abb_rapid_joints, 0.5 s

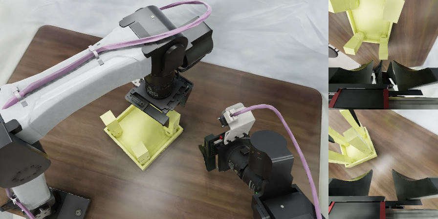R joints 29 64 28 1 -13 -1, 256 -93 95, 59 59 -56, 64 -76 -12, 62. L joints -38 113 110 -87 0 -107, 279 22 164, 0 1 -100, 94 -35 0, 62. Camera 83 -15 683, 36 10 -93, 27 -96 0
T_ROB_R: MoveAbsJ [29.1,64.4,28.2,1.0,-12.9,-0.6], vmax, fine, tool0;
T_ROB_R: g_MoveTo 62.1;
T_ROB_L: MoveAbsJ [-37.9,112.9,109.6,-87.1,-0.2,-107.0], vmax, fine, tool0;
T_ROB_L: g_MoveTo 62.2;

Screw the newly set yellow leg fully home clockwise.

T_ROB_R: MoveAbsJ [28.9,63.3,31.0,-7.0,-7.1,6.4], vmax, fine, tool0;
T_ROB_R: g_MoveTo 27.9;
T_ROB_L: MoveAbsJ [-38.1,111.4,101.3,-80.1,-0.2,-107.1], vmax, fine, tool0;
T_ROB_L: g_MoveTo 61.8;
